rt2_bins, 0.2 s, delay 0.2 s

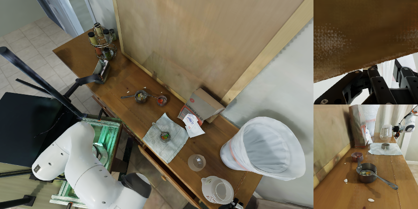R 796 -98 60, 50 86 1, -83 48 28, 28. Camera 381 -52 909, -6 45 -89, 99 15 1

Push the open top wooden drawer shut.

0 127 127 128 129 128 128 175
